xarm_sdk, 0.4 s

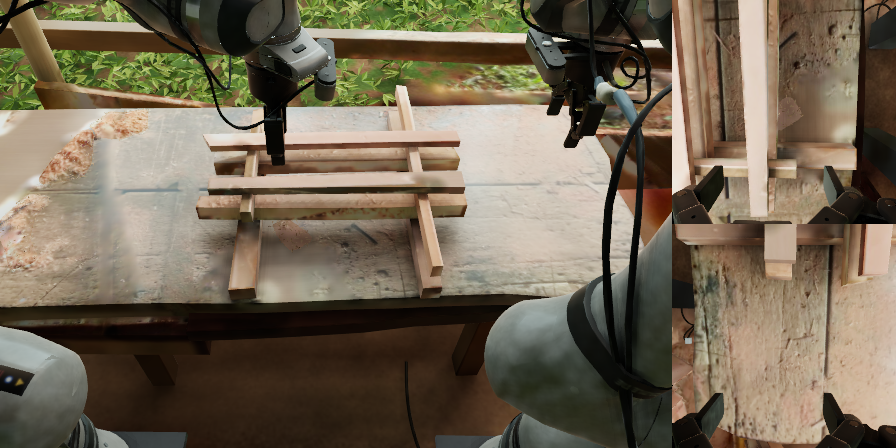R 536 -444 237, 0 0 -100, 100 4 0, 89. L 480 55 237, 0 0 -100, -100 -5 0, 89. Camera -180 -37 797, 66 -1 -75, 1 -100 2
right.set_servo_cartesian([536.1, -444.1, 237.0, -179.8, 0.2, 92.3])
right.set_gripper_position(846)
left.set_servo_cartesian([479.9, 55.1, 236.6, -179.8, 0.0, -87.2])
left.set_gripper_position(850)

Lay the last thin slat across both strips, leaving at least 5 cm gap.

right.set_servo_cartesian([536.1, -444.1, 237.2, -179.8, 0.1, 92.4])
right.set_gripper_position(850)
left.set_servo_cartesian([478.0, 55.2, 239.0, -180.1, 0.0, -87.4])
